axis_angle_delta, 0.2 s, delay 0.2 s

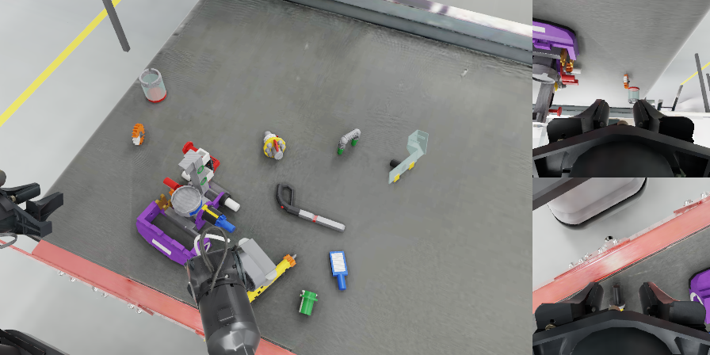R 220 -78 76, -3 8 -100, 49 87 5, 39. L 276 272 171, 79 -5 -61, 3 100 -4, 28. Camera 131 -195 760, 46 17 -87, 35 -94 0

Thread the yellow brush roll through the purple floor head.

right position: 0.9 -1.0 -2.9; rotation: -0.91 -0.30 0.30 4.1; gripper: 3.9
left position: 0.9 0.4 0.6; rotation: 0.59 -0.81 0.00 2.8; gripper: 2.9
